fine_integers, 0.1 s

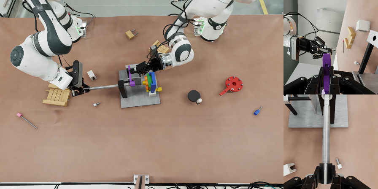R 514 -292 176, -4 33 -94, 99 12 0, 26. L 414 -40 182, 28 -96 -4, -17 -1 -99, 16. Camera 827 30 932, -34 -2 -94, 0 100 -2
51363,-29165,17560,-18986,-21495,-3254,2638,41381,-4046,18225,-4949,21556,-21143,1559

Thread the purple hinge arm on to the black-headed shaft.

51377,-29157,17558,-18994,-21498,-3263,3,41484,-4501,18122,-5000,21569,-21200,0
